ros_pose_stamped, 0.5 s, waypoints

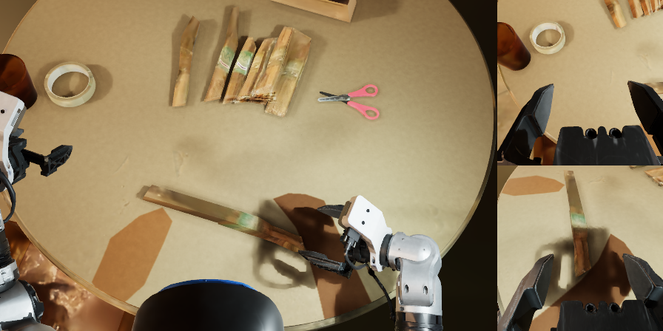R 249 -149 80, 39 79 -47, 89 -46 -3, 79. L 372 284 158, 72 -30 -62, -36 -93 4, 84. Camera -3 3 851, 43 -5 -90, -2 -100 5
right_pose: {position: {x: 0.2487, y: -0.1489, z: 0.0801}, orientation: {x: -0.735, y: -0.441, z: -0.433, w: 0.279}}
right_gripper: {position: 0.0792}
left_pose: {position: {x: 0.3717, y: 0.2841, z: 0.1583}, orientation: {x: 0.887, y: -0.154, z: 0.425, w: 0.098}}
left_gripper: {position: 0.0840}

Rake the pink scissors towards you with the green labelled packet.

right_pose: {position: {x: 0.2490, y: -0.1259, z: 0.0665}, orientation: {x: -0.698, y: -0.483, z: -0.430, w: 0.309}}
right_gripper: {position: 0.0773}
